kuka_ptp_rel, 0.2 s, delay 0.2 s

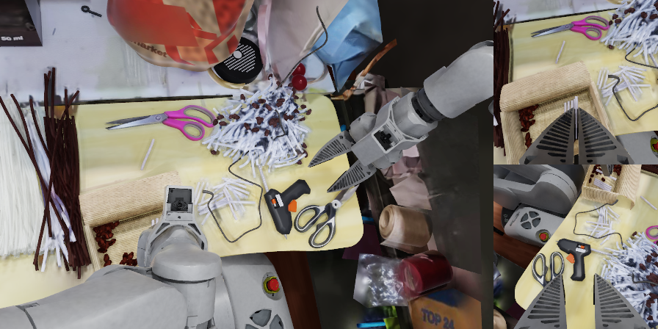R joints 34 -48 -151 -55 45 38 66, 491 -352 112, -14 32 -94, 93 37 -1, 54. L joints -32 19 127 -111 -156 2 52, 464 -27 74, 30 -8 -95, -26 -97 -1, 3. Camera 388 38 799, 21 -31 -93, -26 -93 26

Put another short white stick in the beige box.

R: GRIP(55.0)
L: PTP_REL {A1 0.14, A2 -1.04, A3 1.91, A4 0.61, A5 0.27, A6 -0.92, A7 -2.15}
L: GRIP(0.0)
